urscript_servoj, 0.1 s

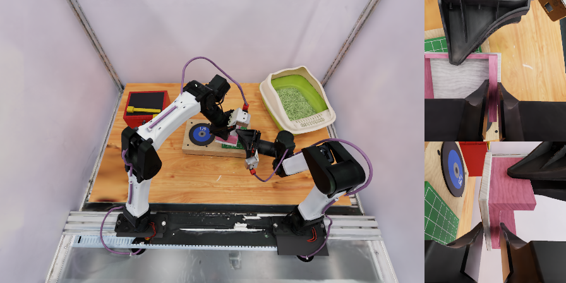R joints 17 99 25 73 -57 -90, 330 -75 154, 27 96 -2, 4 1 100, 19. L joints -39 117 117 -72 35 60, 296 -27 189, -18 -60 -78, -97 25 3, 10. Camera -115 11 854, 50 2 -86, 2 -100 -2
servoj([0.2913, 1.7325, 0.4336, 1.2702, -1.0022, -1.5708]) # right
rq_move(200) # right
servoj([-0.6785, 2.0486, 2.0434, -1.2647, 0.6182, 1.0398]) # left
rq_move(226) # left

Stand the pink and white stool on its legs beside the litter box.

servoj([0.2896, 1.7381, 0.4432, 1.2810, -0.9949, -1.5662]) # right
rq_move(255) # right
servoj([-0.6823, 2.0500, 2.0495, -1.2728, 0.6205, 1.0376]) # left
rq_move(255) # left
